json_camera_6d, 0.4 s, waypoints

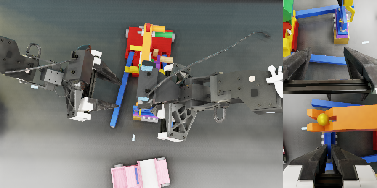R 28 32 713, -51 19 84, 11 -95 28, 4. L -58 0 736, 83 25 49, -12 95 -28, 50. Camera 780, -1 -27 -96
{"right": {"position": [0.028, 0.032, 0.713], "rotation": [-0.853, -0.232, -0.468, 0.105, -0.954, 0.281], "gripper": 0.004}, "left": {"position": [-0.058, 0.000, 0.736], "rotation": [0.539, -0.171, -0.825, -0.122, 0.953, -0.277], "gripper": 0.050}}

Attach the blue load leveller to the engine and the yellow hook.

{"right": {"position": [0.031, 0.036, 0.720], "rotation": [-0.862, -0.229, -0.453, 0.107, -0.954, 0.280], "gripper": 0.000}, "left": {"position": [-0.058, 0.000, 0.736], "rotation": [0.537, -0.170, -0.827, -0.123, 0.953, -0.276], "gripper": 0.050}}
